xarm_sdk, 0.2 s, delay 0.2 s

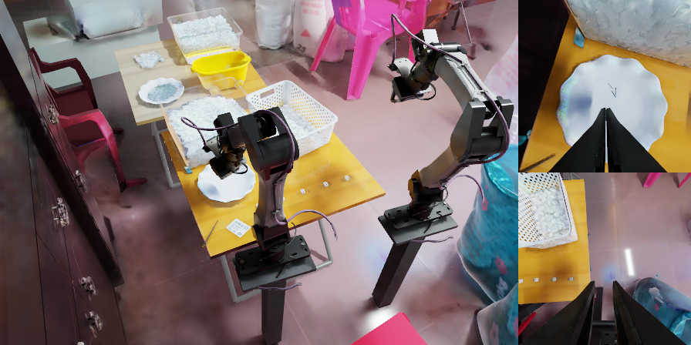R 274 -268 259, 48 2 -87, 3 -100 -1, 23. L 326 285 64, 40 17 -90, 40 -92 1, 1. Camera -559 448 991, 66 -21 -72, -31 -95 -1
right.set_servo_cartesian([274.5, -267.9, 259.1, -179.5, -29.0, 1.5])
right.set_gripper_position(219)
left.set_servo_cartesian([325.9, 284.7, 63.5, 179.5, -25.6, 23.7])
left.set_gripper_position(7)

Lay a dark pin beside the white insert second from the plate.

right.set_servo_cartesian([274.5, -267.8, 259.0, -179.5, -29.0, 1.5])
left.set_servo_cartesian([283.1, 228.6, 60.7, 180.4, -21.5, 17.5])
left.set_gripper_position(0)
